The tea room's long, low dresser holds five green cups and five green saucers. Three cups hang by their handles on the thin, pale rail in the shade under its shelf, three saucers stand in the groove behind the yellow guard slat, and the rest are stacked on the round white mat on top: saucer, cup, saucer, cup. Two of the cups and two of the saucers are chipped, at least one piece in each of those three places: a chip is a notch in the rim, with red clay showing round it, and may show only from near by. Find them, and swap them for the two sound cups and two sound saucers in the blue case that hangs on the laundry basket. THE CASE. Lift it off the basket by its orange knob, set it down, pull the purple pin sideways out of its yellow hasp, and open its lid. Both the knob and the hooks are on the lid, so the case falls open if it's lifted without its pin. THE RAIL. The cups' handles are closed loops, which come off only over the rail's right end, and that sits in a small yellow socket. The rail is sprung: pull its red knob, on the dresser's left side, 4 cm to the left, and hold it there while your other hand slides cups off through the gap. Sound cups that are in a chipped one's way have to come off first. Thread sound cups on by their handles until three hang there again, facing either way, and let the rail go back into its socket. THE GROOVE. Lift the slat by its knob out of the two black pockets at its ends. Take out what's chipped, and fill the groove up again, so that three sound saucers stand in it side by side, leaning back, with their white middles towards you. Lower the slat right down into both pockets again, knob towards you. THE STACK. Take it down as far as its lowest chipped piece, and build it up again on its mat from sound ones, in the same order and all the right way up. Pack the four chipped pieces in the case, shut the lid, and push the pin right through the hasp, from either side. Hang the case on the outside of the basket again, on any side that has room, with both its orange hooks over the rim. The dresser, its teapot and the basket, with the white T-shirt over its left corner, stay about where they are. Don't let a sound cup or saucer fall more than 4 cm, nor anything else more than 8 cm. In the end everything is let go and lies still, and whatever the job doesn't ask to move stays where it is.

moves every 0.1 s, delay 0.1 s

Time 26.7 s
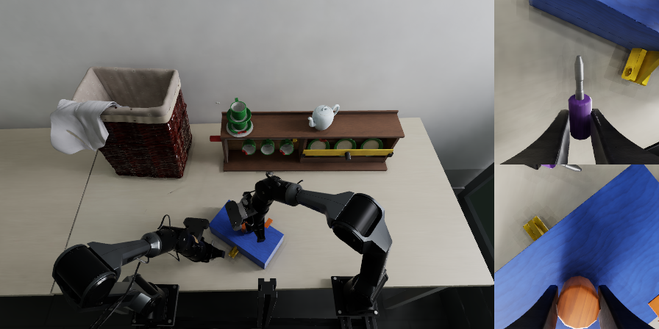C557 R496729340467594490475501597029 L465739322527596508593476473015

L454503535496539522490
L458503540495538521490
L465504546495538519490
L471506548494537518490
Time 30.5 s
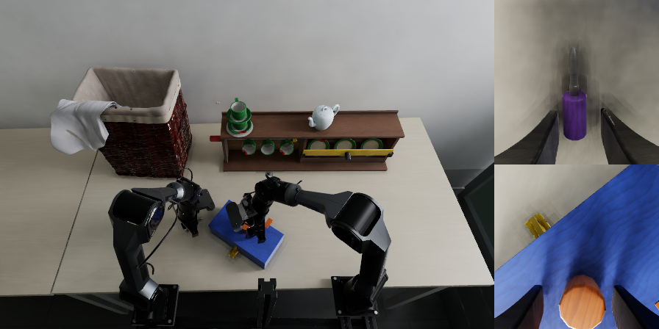C557 R497730340468594489474502597051 L443749351483598491543499410031

R509470504502503503500 L508459504
R510472504503507505500 L509454500
R507478499505514510500 L500459498503488496500
R506484494507520514500 L491465496507477493500
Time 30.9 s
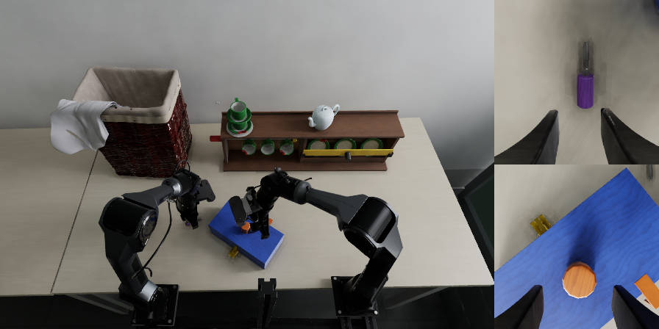C557 R499721340464593493477498597051 L445736354484598495544502410031

R503488492509525519500 L480466495512464490500
R501489493510527522500 L471466493514457489500
R500492493509527523500 L468465493516454488500
R500494495509528523500 L467465495517454487500
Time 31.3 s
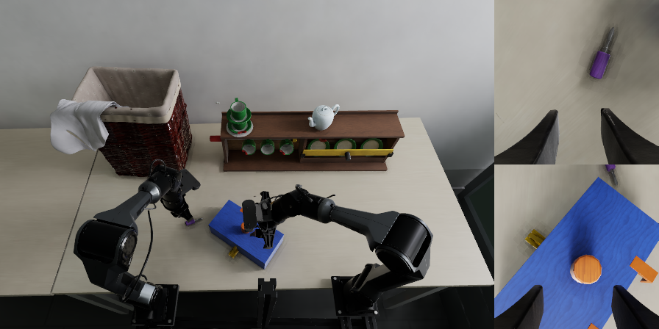C557 R502717336448584512503487599051 L438724353493600506574509433031

R501497496508528522500 L467466495518454487500
R502499497508527521500 L468466496519455487500
R503501498507526520500 L472470497517460489500
R504502499506526519500 L476474497515465490500
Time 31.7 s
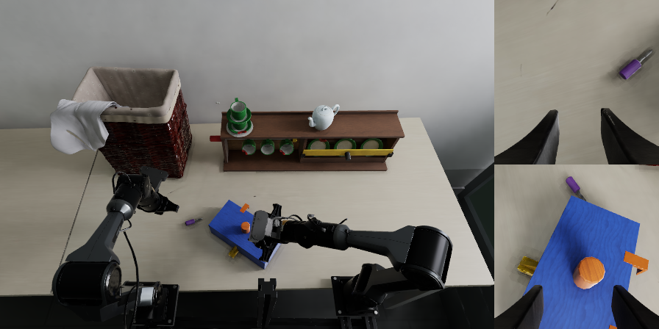C557 R502717333437569535533482593051 L426712351497597525597508479031

R505503500505526518500 L483482498511475492500
R505505501505526518500 L489487499509482493500
R504510501504526518500 L495493500505490496500
R504511501505526518500 L499497500503494497500
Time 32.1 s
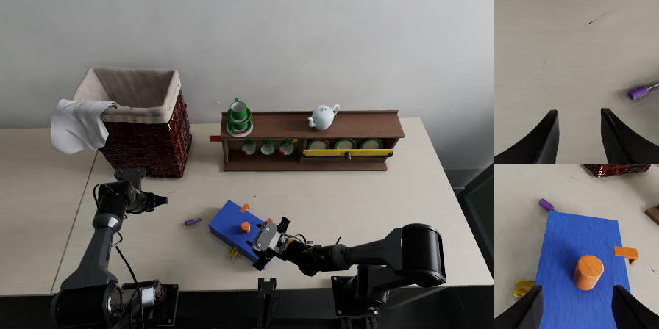C557 R502719331437554556559487580051 L420705350495593536600502507031

R503511502505524518500 L501500501501497498500
R502510503506522517500
R502508504505517514500
R502504505505513511500
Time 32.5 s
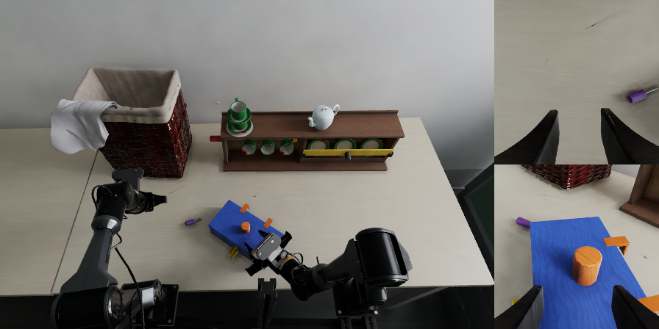C557 R502724330444541572578496563051 L420705350495593537600501510031

R500500504504508507500
R500498503503504504500
R500497503502502502500
R501498503
